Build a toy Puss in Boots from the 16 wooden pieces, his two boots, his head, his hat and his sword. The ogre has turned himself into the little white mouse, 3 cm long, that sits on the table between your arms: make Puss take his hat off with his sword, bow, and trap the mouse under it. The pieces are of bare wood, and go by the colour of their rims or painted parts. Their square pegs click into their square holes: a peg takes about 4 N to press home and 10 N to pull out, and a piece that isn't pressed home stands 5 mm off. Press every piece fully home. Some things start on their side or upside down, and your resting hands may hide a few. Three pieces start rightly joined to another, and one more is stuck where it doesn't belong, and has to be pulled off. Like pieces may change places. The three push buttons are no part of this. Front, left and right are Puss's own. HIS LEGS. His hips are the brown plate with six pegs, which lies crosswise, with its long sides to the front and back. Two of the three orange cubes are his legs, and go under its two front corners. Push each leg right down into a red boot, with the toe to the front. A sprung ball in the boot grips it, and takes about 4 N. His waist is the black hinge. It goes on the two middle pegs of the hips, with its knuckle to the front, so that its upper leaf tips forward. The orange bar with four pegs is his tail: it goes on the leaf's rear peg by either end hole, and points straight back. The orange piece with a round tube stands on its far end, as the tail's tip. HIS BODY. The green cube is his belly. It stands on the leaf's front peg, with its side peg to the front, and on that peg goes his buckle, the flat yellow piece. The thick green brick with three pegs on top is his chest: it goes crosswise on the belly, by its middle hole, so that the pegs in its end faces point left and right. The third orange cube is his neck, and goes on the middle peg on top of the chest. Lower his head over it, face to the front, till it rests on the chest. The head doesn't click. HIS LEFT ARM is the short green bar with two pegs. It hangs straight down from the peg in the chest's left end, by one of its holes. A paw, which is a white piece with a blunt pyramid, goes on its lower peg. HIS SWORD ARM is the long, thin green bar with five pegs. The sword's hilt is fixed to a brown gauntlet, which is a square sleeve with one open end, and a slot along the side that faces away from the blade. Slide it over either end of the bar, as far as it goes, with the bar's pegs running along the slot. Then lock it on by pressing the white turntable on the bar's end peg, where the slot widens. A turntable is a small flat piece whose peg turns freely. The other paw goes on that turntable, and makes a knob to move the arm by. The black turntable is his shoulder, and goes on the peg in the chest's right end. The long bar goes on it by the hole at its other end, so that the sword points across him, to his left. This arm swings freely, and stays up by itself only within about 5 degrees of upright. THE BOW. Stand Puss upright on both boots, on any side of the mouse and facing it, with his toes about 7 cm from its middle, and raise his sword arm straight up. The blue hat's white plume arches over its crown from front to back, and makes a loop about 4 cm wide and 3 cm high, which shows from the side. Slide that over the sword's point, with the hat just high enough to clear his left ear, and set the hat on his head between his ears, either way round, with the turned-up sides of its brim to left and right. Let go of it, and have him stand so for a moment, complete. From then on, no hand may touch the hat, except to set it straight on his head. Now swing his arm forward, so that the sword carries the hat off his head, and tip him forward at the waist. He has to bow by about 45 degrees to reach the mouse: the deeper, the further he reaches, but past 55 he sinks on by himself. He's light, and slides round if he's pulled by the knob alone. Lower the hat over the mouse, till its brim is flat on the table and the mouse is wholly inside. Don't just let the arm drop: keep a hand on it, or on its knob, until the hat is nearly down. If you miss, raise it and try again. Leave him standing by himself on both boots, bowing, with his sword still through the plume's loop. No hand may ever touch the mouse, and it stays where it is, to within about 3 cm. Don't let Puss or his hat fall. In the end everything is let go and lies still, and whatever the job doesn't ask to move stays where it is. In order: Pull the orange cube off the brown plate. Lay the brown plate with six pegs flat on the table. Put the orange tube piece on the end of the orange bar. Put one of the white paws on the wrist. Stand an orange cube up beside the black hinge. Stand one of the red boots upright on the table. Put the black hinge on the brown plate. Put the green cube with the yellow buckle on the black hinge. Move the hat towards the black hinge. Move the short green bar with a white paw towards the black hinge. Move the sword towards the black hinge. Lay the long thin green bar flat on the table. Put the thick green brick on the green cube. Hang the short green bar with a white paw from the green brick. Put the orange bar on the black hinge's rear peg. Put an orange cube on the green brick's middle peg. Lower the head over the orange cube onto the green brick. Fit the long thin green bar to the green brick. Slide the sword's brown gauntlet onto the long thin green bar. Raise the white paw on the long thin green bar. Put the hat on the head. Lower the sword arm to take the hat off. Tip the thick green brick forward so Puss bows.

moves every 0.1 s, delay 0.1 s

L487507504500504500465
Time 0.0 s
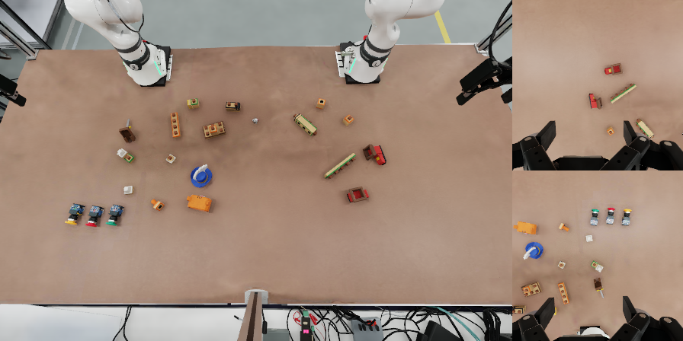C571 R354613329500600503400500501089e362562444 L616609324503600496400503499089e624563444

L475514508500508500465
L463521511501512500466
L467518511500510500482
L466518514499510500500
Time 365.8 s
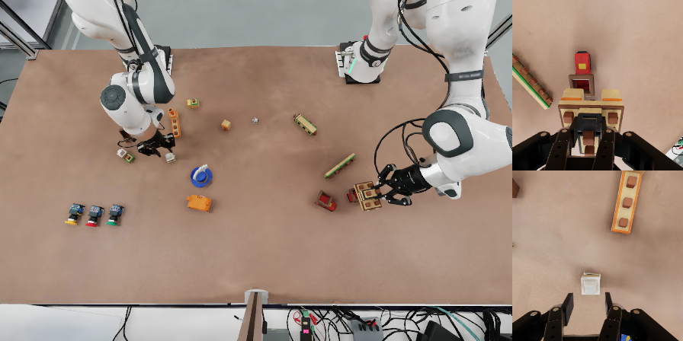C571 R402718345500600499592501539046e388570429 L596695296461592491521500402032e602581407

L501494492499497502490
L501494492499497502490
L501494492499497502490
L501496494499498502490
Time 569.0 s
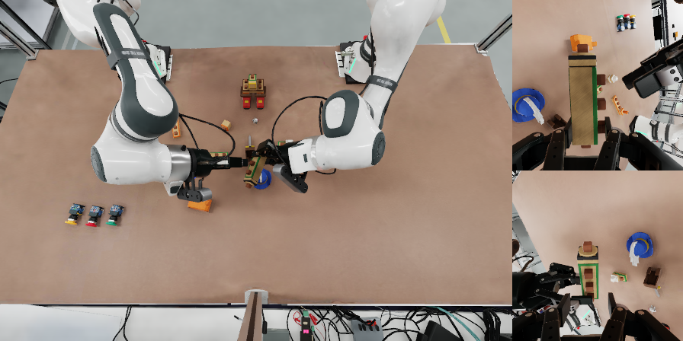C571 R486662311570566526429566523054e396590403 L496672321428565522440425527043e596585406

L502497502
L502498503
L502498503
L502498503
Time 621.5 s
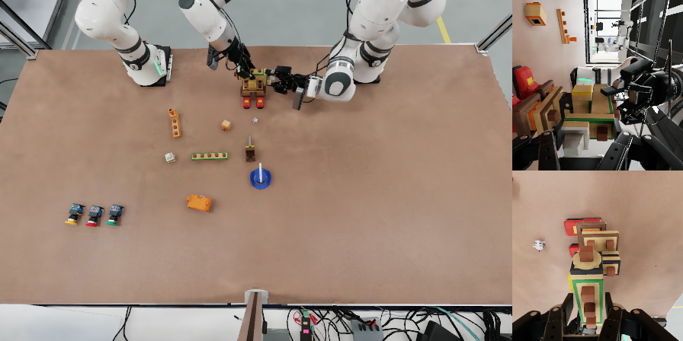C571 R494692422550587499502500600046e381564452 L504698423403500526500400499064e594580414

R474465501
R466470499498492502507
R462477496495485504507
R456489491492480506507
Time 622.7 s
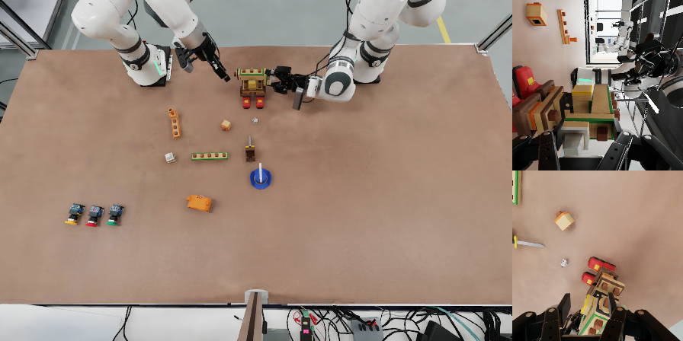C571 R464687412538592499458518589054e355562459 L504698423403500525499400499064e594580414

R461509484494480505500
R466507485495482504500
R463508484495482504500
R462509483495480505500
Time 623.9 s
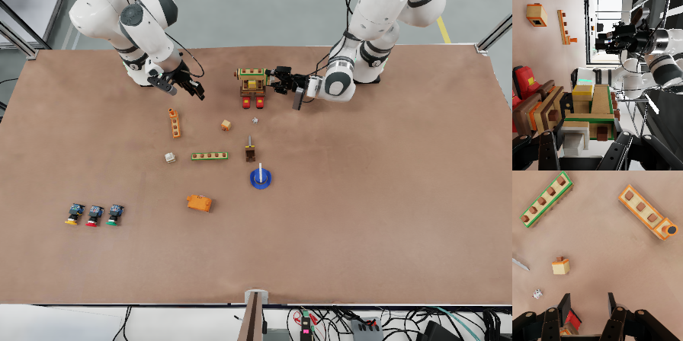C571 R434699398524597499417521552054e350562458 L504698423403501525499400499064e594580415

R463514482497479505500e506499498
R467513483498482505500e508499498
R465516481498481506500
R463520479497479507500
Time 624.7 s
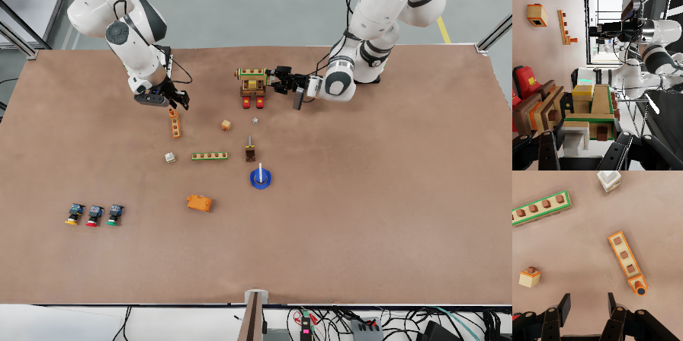C571 R416707390516599501403516517054e352562456 L504698423403501525499400499064e595580415

R473520478498483506500
R476519479498484506500
R478518478498485505500
R480516479498486505500
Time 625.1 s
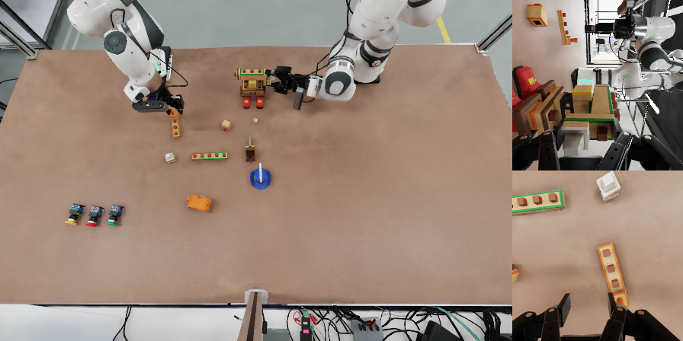C571 R409712387512599501401512502054e354562452 L504698423403501525499400499064e595580415

R485512481499490504500
R487511483499491504500
R489511483499490504500
R489511484499490504500
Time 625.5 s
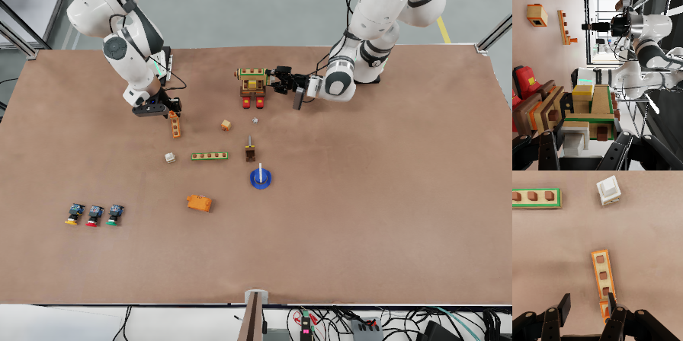C571 R407714386510600501401510493054e357562449 L504698423403501525499400499064e595580415

R488512484499490504500
R488513484499490504500
R488513484499490504500
R490511485500492504500
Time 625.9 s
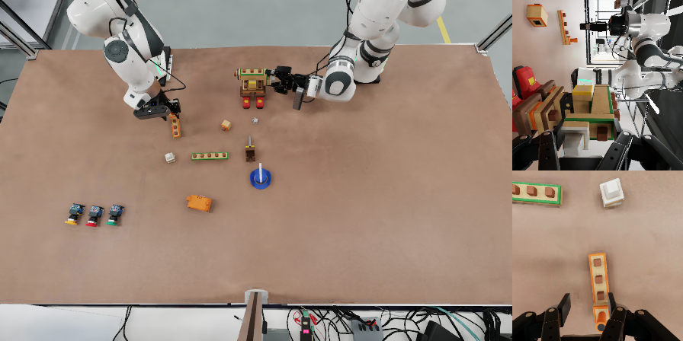C571 R405716385508600501401508485054e359562447 L504698423403501525499400499064e595580415

R492508486500494503500
R494506486500496502500
R495505487500497502500
R496504488500497502500
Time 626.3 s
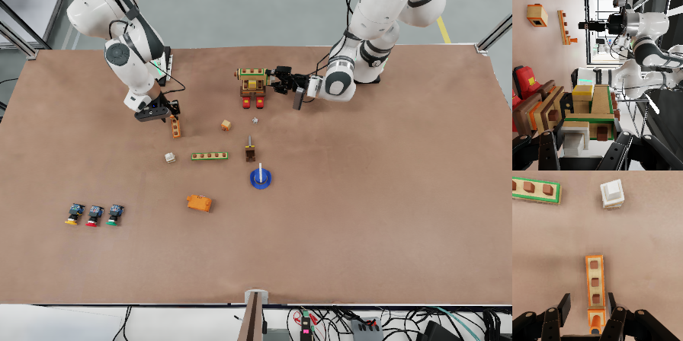C571 R404717384506600501402507482054e361562445 L504698423403501525499400499064e595579415

R496504489500497502500
R496504491
R496504494
R498503497
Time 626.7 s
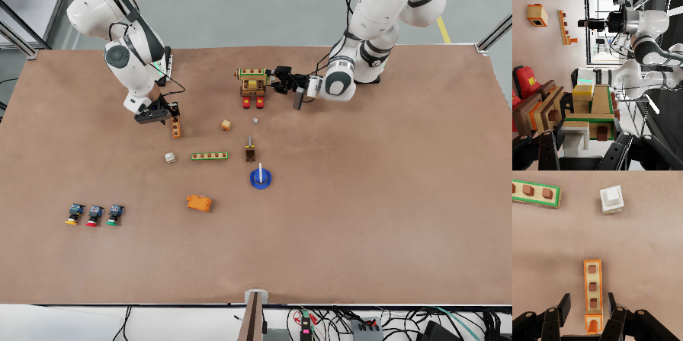C571 R403718381505600501402505480054e363562444 L504698423403501525499400499064e595579415

hold
hold
R501498501
R501498502
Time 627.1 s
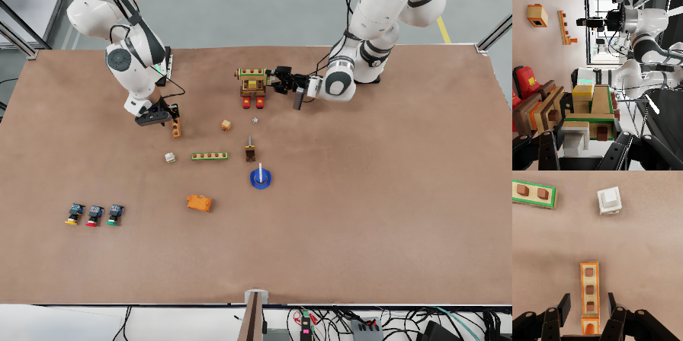C571 R402719381504600501402504479054e365563442 L504698423403501525499400499064e595579415

R501498502
R501498502
R501498502
R501498502
R501498502
R501498502
R502513502500500500500
R503528502500500502500
R504536502500499503500
R501543501500499505500
R499544499500499506500
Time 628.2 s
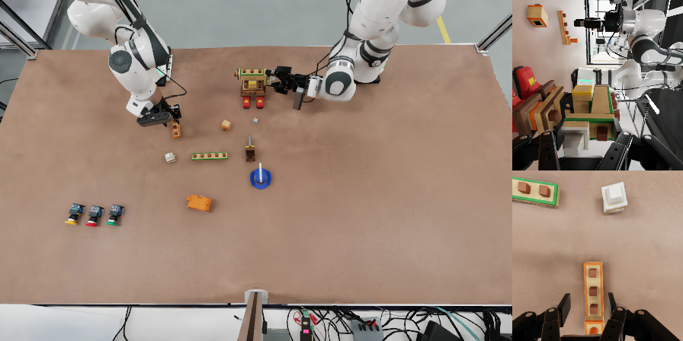C571 R404724382506600502402506480054e370564439 L504698423403501525499400499064e595579415

R498537497500499505500
R500530495500499505500
R500522494500499503500
R499517494
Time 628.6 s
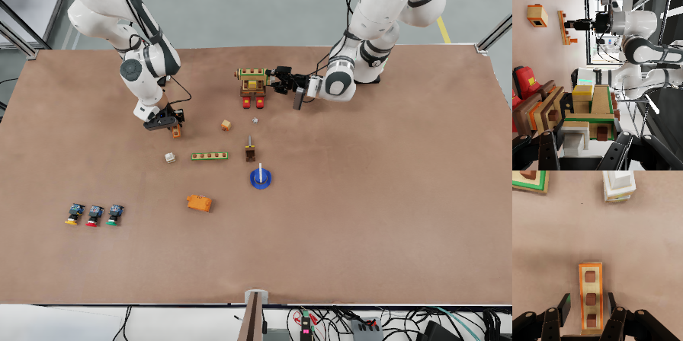C571 R404732383503600502402503479054e381567433 L504698423403501525499400499064e595579415

R499512494
R498510495
R499508496
R499508497
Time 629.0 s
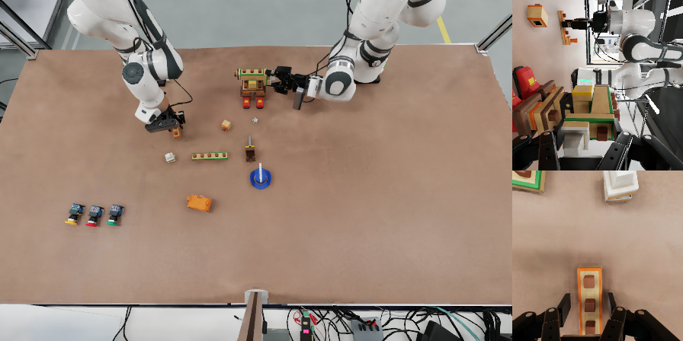C571 R404733382503600502402503479054e383568431 L504698423403501525499400499064e595579415

R500508497500500502460
R500508497500500502460
R499508498500500502460
R499506498500500502465
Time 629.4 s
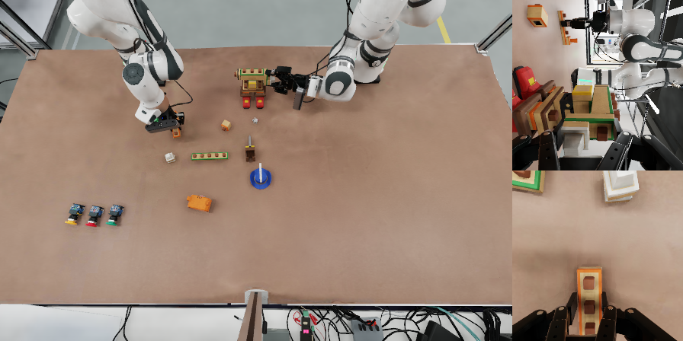C571 R404734382502600502402503478031e384568431 L504698423403501525499400499064e595579415

R499505499500501501469
R499505499500501501469
R499505499500501501469
R499505499
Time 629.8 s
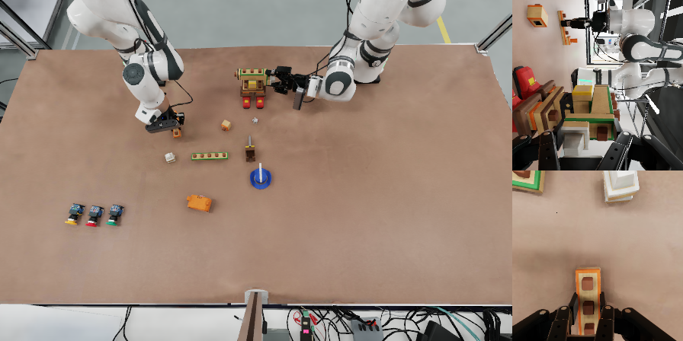C571 R404734382503600502402503478031e384568430 L504698423403501525499400499064e595579415

R499505499
R499505499
R499505499
R499499499
R499493499
R499469499
R499445500
R502446505e425478542
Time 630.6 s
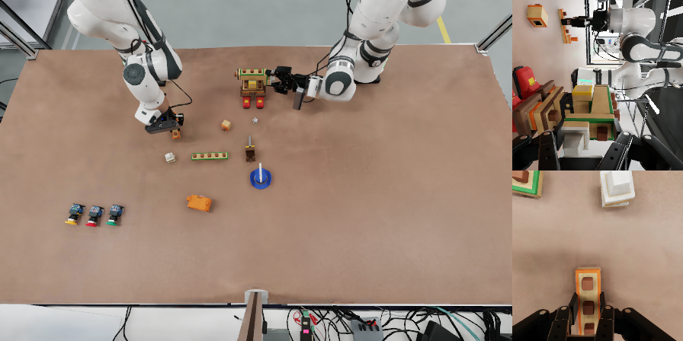C571 R402732379499600501403499477031e380567432 L504698423403501525499400499064e595579415

R505452510501502497490e432481539
R505465514501502496490
R504481517501501497490
R501492518
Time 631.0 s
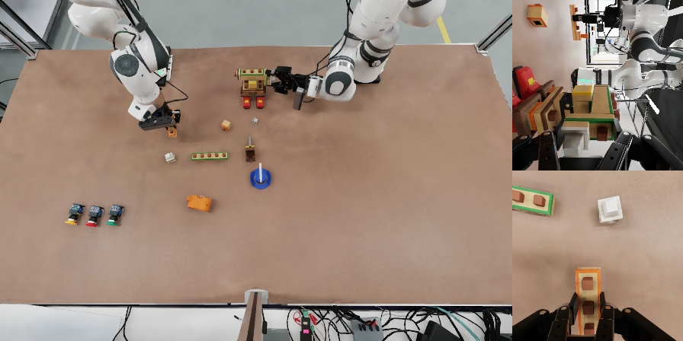C571 R404721378501600500402501478031e369564438 L504698423403501525499400499064e595579415

R499497516
R499497513
R501495510
R501494507
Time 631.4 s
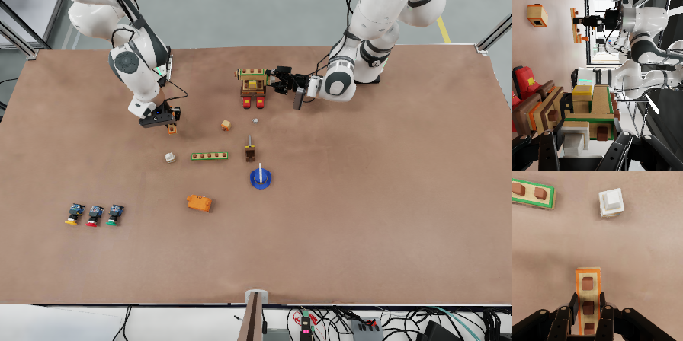C571 R403721380500600501402500479031e367563440 L504698423403501525499400499064e595579415

R501494504
R501495502
R500498500
hold
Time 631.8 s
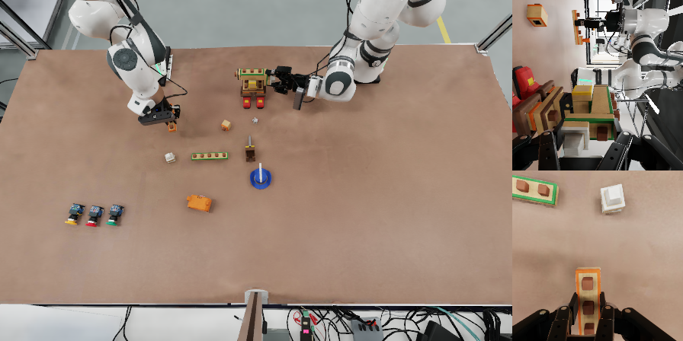C571 R404719382502600501402502479031e364563441 L504698423403501525499400499064e595579415

R499502499
R499502499
R499502498
R499502498
R499502498
R499502498
R499502498
R499502498
R503496512
R506491525500501500490
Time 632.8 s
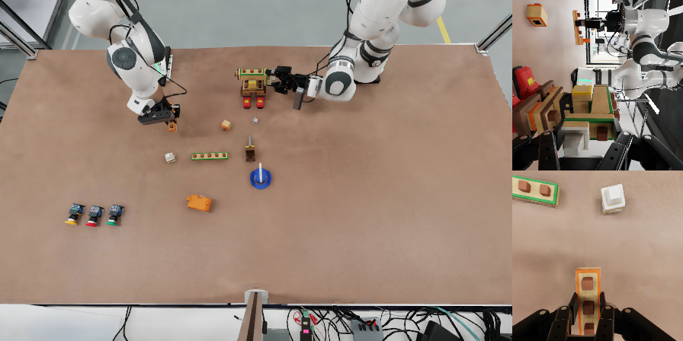C571 R404719382501600501402501479031e363562442 L504698423403501525499400499064e595579415

R510485538
R509483534
R513478535500502497490
R516475536500502497490
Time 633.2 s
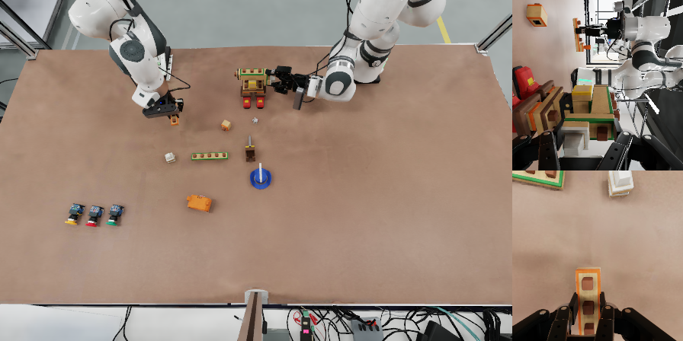C571 R406718391499600502402499480031e359562446 L504698423403501525499400499064e595579415

R520474539499503497490
R516478531499502497490
R519479532499502497490
R522480534499502497490
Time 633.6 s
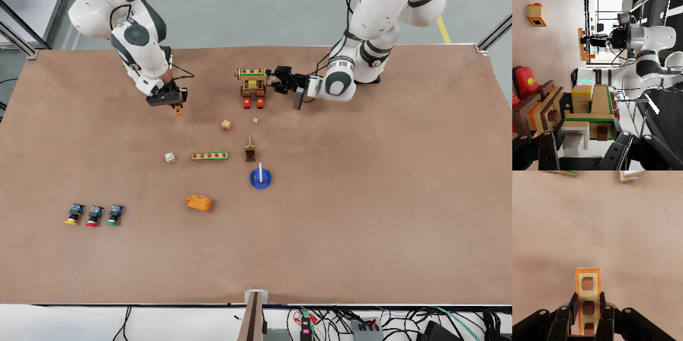C571 R411713400500600502402500482031e352562453 L504698423403501525499400499064e595579415

R528479539500502498490
R524482533
R526482533501502497490
R529481534501503497490
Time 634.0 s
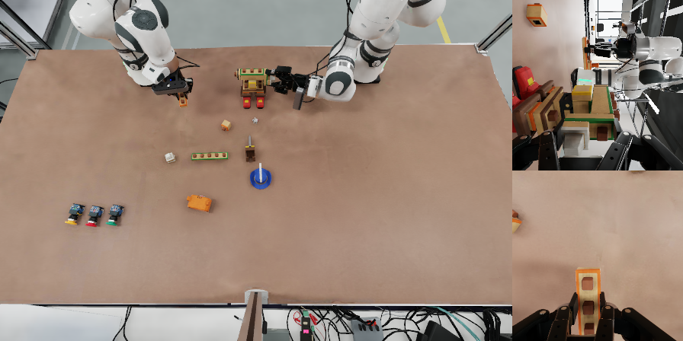C571 R418709408499600500402499483031e348563457 L504698423403501525499400499064e595579415

R533480538501503497490
R527483531501502497490
R529482530501502497490
R531480529501503498490
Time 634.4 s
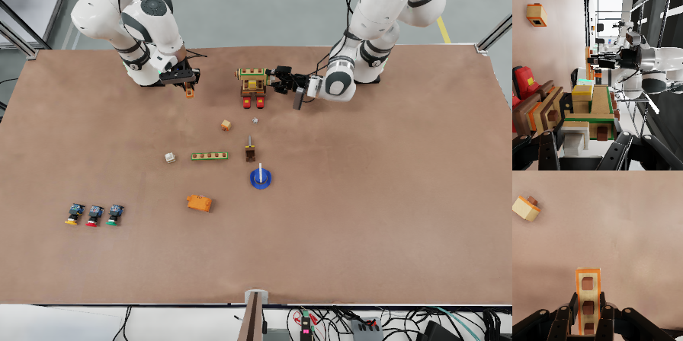C571 R425705416500600500401500484031e345563459 L504698423403501525499400499064e595579415

R536478533501503498490
R531481527501502498490
R532482528502502498490
R534482529502503499490
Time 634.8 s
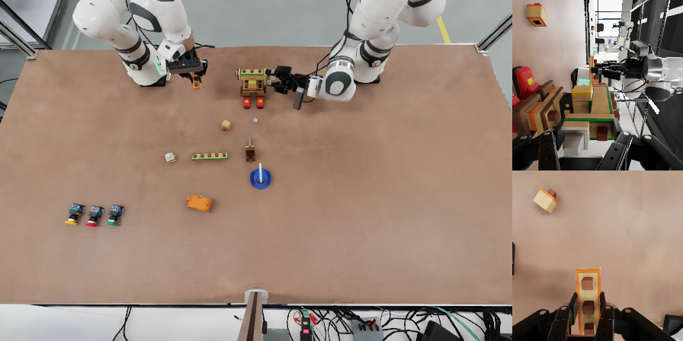C571 R434701423501600499401501486031e345563459 L504698423403501525499400499064e595579415

R538481532502503499490
R532485526502502499490
R534487527503502500490
R537489527503503500490
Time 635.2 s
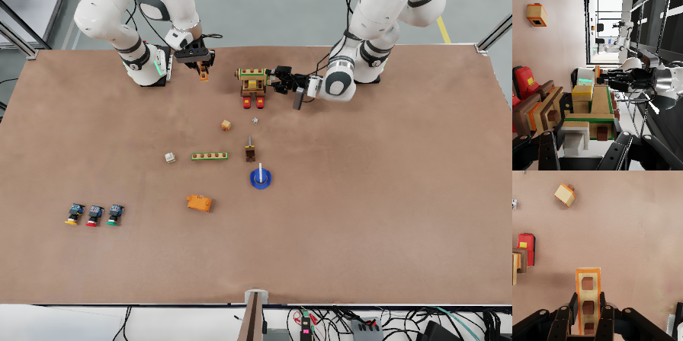C571 R442696430503600498401502488031e346563459 L504698423403501525499400499064e595579415

R542489530503503501490
R536493526503502501490
R538493526503502502490
R540493527503503502490
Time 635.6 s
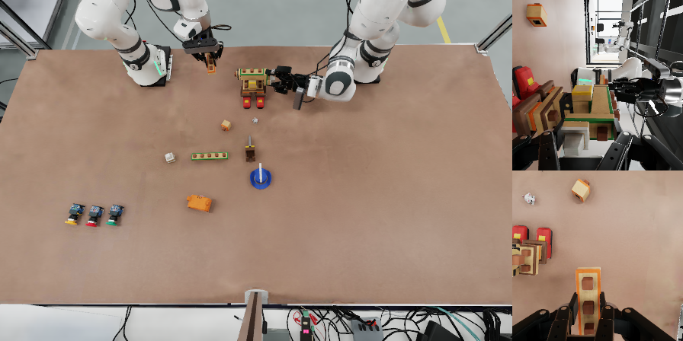C571 R451693436503600498401503490031e351562458 L504698423403501525499400499064e595579415

R545491529504503501490
R538493526504502501490
R540494525504502501490
R542494525504503501490
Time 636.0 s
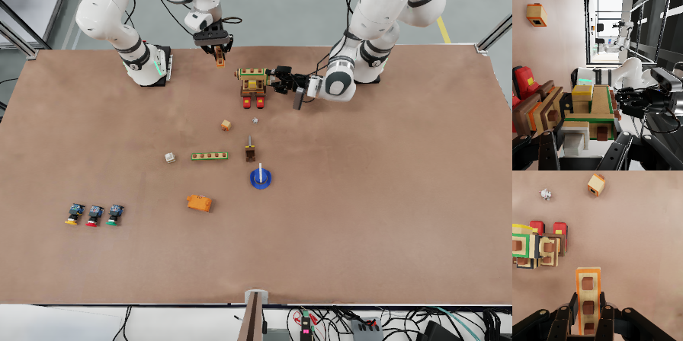C571 R461689441503600498400503492031e358562457 L504698423403501525499400499064e595579415

R547492526504504501490
R539494524504503502490
R542495521504503502490
R545496518504503502490
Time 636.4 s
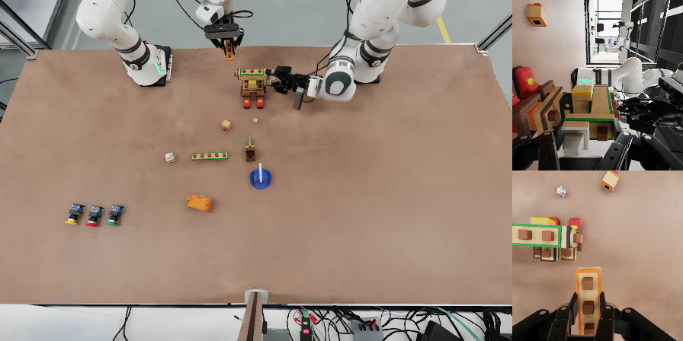C571 R471686445503600498400503495031e365562456 L504698423403501525499400499064e595579415

R547496516503503501490
R542497515503503501490
R535501506503502501490
R527504499502502502490
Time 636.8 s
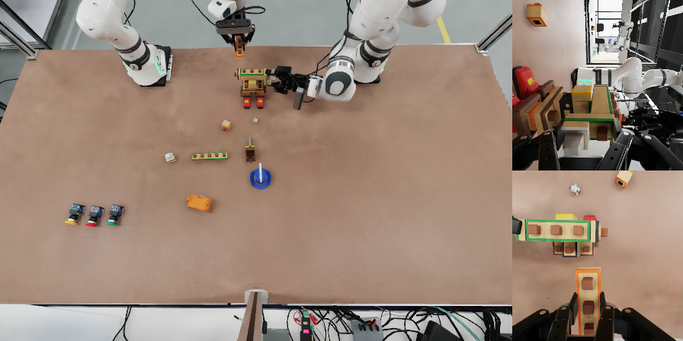C571 R482684447504600499400504498031e373562455 L504698423403501525499400499064e595579415

R522505494
R519505490
R516504489
R514503490
